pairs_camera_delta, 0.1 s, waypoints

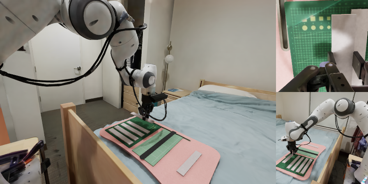R 51 170 802, -6 96 27, -69 15 -70, 30. Camera 458, 7 -96 -26

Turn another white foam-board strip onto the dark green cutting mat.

position x=+6 y=+42 z=+20 rotation rx=-0.4 ry=-1.3 rz=+0.3 grip=-29
